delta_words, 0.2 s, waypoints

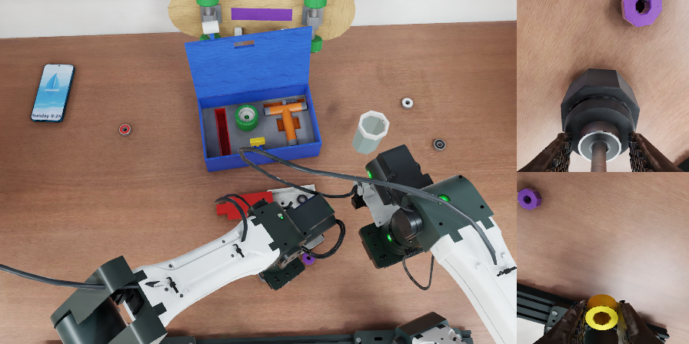R 202 726 148, -1 100 2, 93 0 38, 18. L 16 822 138, 0 100 0, 58 0 -82, 37. Camera 891, -1 93 37, 100 1 0

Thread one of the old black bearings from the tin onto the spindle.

R right 0 tipaway 0 close 18 L right 5 up 46 away 5 tipaway 1 tipright 1 close 1
